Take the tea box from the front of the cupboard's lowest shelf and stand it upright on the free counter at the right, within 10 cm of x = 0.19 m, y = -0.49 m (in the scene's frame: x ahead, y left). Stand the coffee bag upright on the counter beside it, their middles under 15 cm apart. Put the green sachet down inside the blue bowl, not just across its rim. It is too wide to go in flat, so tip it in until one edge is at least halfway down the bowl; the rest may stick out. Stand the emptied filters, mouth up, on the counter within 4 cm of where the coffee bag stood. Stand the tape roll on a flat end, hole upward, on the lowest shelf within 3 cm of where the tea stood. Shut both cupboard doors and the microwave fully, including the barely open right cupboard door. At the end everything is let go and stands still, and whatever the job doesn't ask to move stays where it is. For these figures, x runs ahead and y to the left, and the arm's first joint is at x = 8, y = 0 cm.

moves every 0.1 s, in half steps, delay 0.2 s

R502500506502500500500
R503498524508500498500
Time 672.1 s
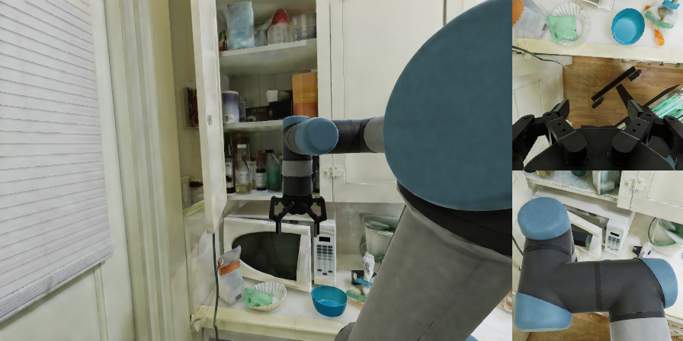C505 R529562409498600498599501484085

R506494548516500495500
R511490574522498491500
R514484595529498487500
R516476613537500485500
R515468623543502486500
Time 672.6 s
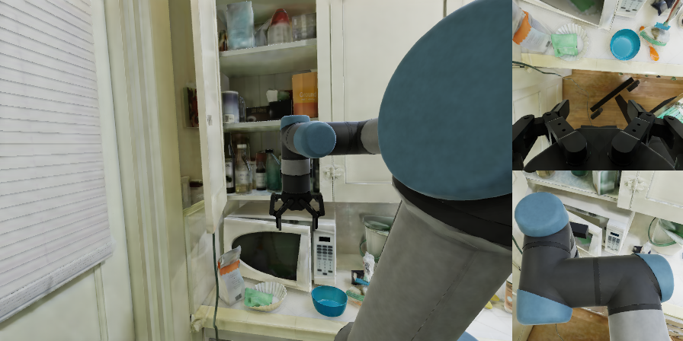C505 R530560419502600510599499484085

R515458631547504486500
R515450631547504486500
R515442627549506486500
R515436619549508486500
R514432609551510488500
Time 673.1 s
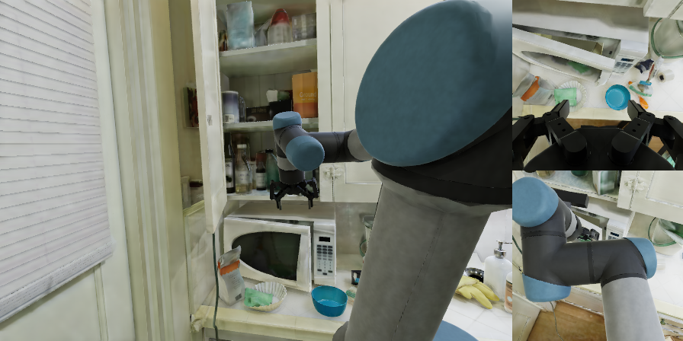C505 R534550448514589543598494481085

R512432595548512490500
R511434578544512492500
R511440565538512494500
R510448550534510495500
R509458536528508497500
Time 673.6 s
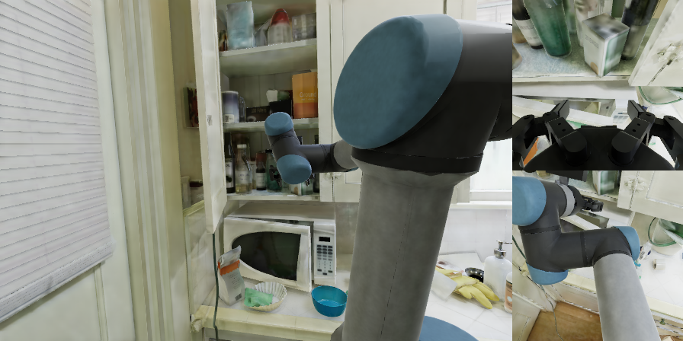C505 R537534471525565572595496470085

R505470524522506499500
R503484514512504498500
R500496506
hold
R498504500
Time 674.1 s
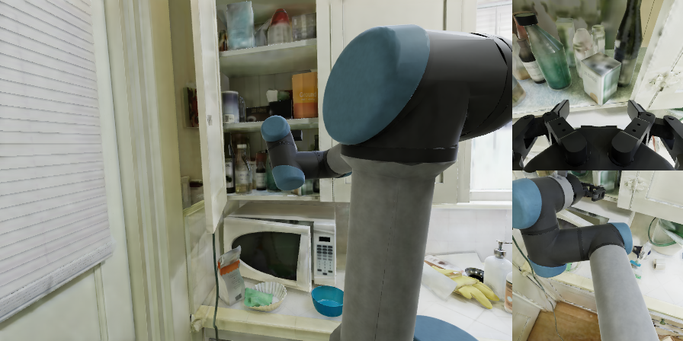C505 R539526478531550581594500465085

R500504500
R500504500
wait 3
R500506510498514502500
R501508522496526504500
R499504520496524504500
R501504520496522504500
R499504522496526506500
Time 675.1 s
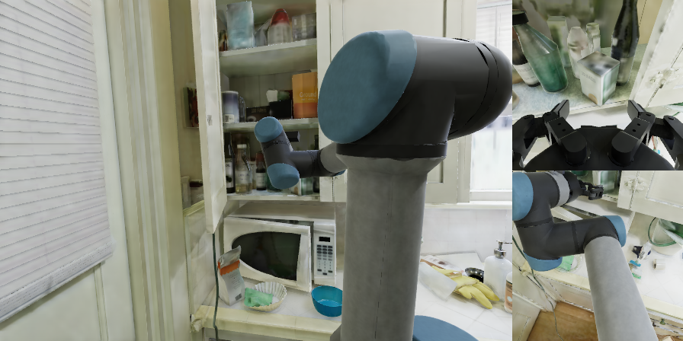C505 R539527480538552577590500456085

R499502524496526506500
R499502522496526506500
R501504524496528504500
R499502522496526504500
R499502522496526504500
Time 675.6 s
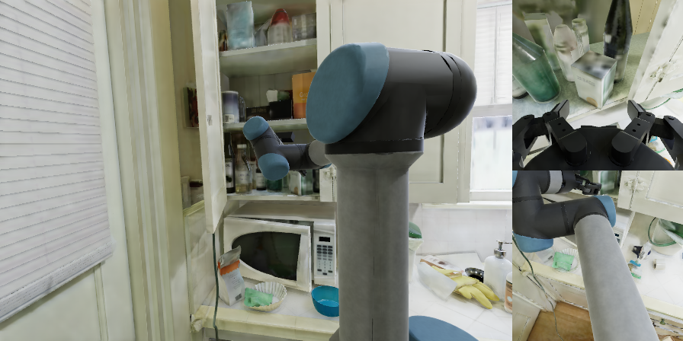C505 R539528485550556566579501439085

R499502526496528506500
R499504524498526504500
R501504522496526504500
R499504524496528506500
R499502524496526506500
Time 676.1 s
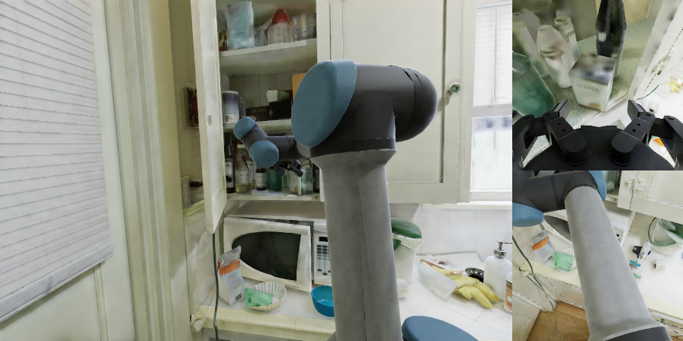C505 R539529490560560553566501425085

R505504522498520504500
R515506521498518502500
R519508527498520502500
R515506519498514502500
R519506515498506502500
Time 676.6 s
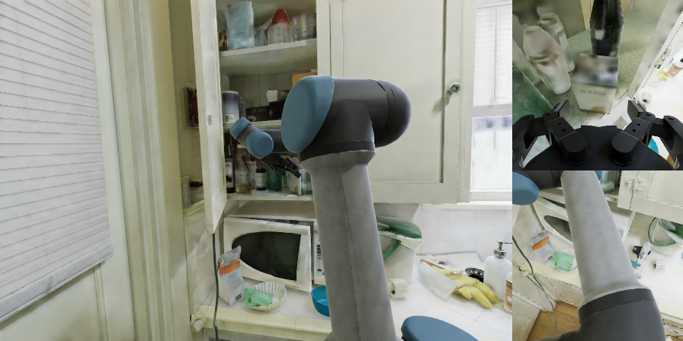C505 R539531494566563540551500414085

R526506513
R531508517
R524508513
R522510511
R520510509
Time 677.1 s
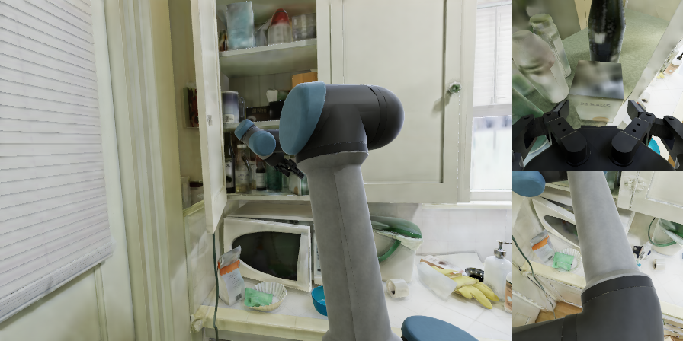C505 R544532498568564535546500411085

R524512511
R522510509
R514508507500502500460
R508506502500502500460
R504504502500502500460
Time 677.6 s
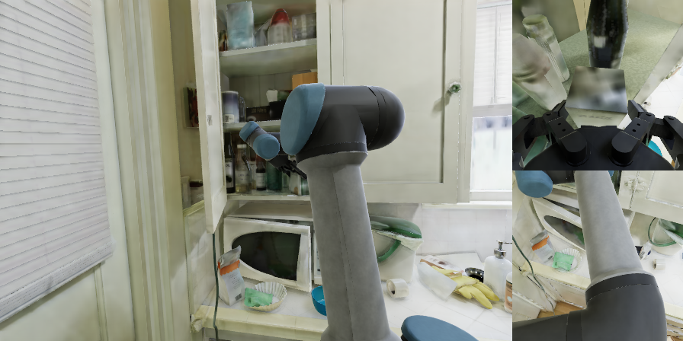C505 R548534500568564535546500411084

R504502500500500500460
R502502500500500500460
R502502500500500500460
R502502500500502500460
hold
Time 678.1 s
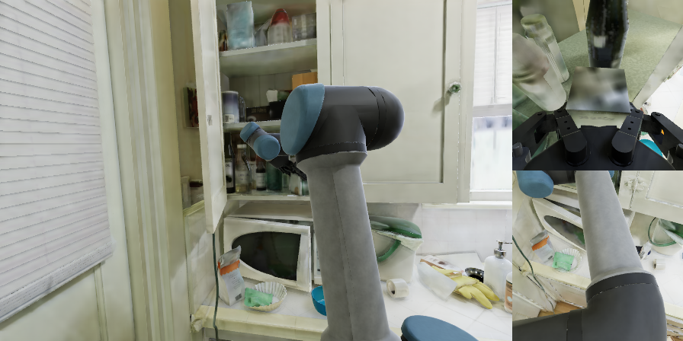C505 R548534501568564535546500411064

hold
hold
hold
R500492496
R500482490
R499474486
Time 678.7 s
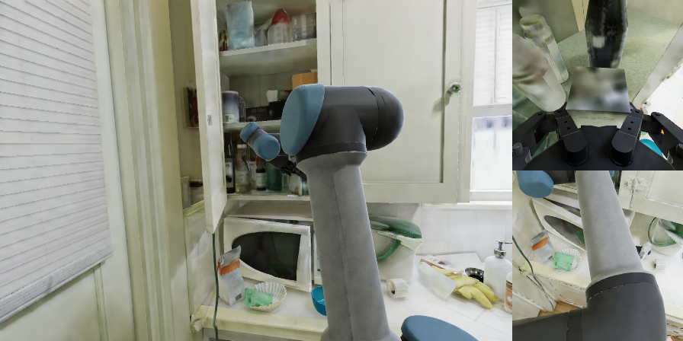C505 R549534500568564535545500411064

R497476478
R495482470
R495486464
R495488470
R495488470
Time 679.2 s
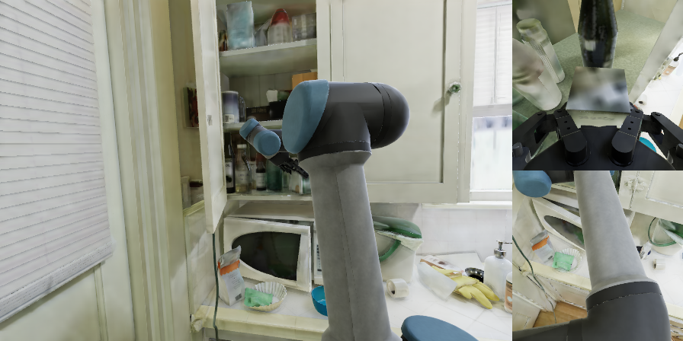C505 R549532496569564534545499411064

R493488468
R494488462
R493488468
R495488468
R495488468
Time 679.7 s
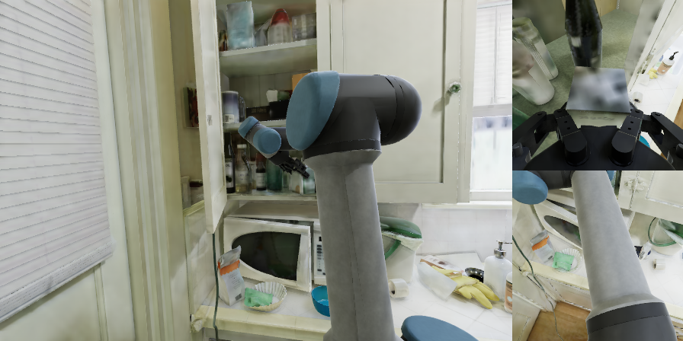C505 R548531490568564534545499411064

R495490464
R495490468
R495488472
R495484476
R495484478
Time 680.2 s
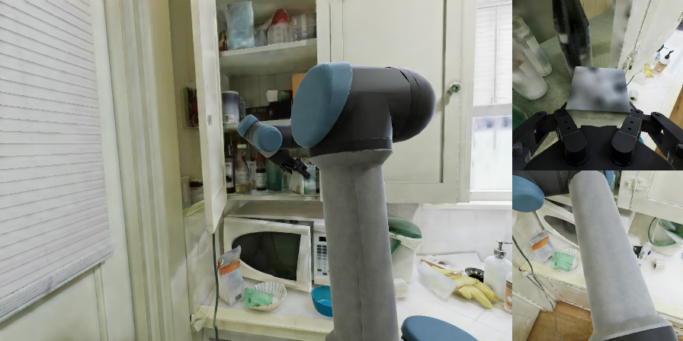C505 R547530484568564534545499411064

R495484478
R497486480
R497486482
R497488486
R497482480
